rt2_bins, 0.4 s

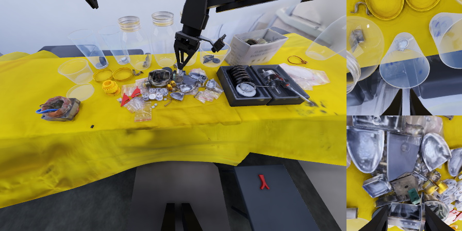R 562 -7 71, -16 22 -96, -90 36 24, 37. L 683 282 202, 11 -1 -99, 15 99 1, 8. Base. Camera 215 26 289, 50 0 -87, 0 -100 -1

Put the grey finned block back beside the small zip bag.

0 135 117 126 125 126 75 177 112 127 136 124 125 126 236 128 128 128
